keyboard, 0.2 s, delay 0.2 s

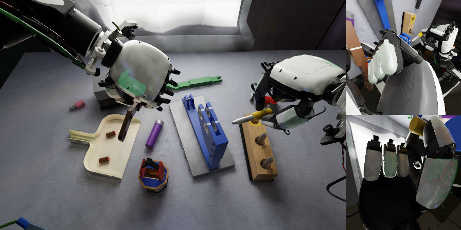R 173 365 251, -79 60 -10, 22 13 -97, 14, tips 47 91 67, 47 52 70, 23 73 8, 36 71 -7, 49 71 -22. L -91 363 287, -20 97 -17, 97 16 -20, 16, tips 29 -94 74, 28 -50 77, 18 -73 13, 35 -70 1, 50 -70 -13. Camera 500, -3 82 57, 100 4 0

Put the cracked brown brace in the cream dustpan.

R> x14 L> a22 f10 s11 i4 e7 j2 x16
